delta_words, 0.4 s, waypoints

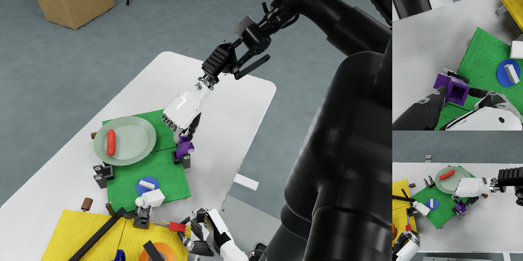R -36 597 458, -3 95 -32, -73 -24 -64, 26, tips -16 120 199, -18 164 215, -29 117 165, -49 121 160, -70 124 156. L -40 649 226, -90 37 22, 23 -2 97, 17, tips 20 110 206, 22 160 209, 30 114 157, 51 119 153, 72 124 149. Camera 697, 0 77 64, 100 0 0

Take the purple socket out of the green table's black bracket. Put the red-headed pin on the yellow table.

R right 4 down 6 away 2 tipnear 2 cw 1 tipleft 1 close 26t500500500i500500500 L left 1 down 2 near 4 tipaway 0 close 17t500500500i500500500
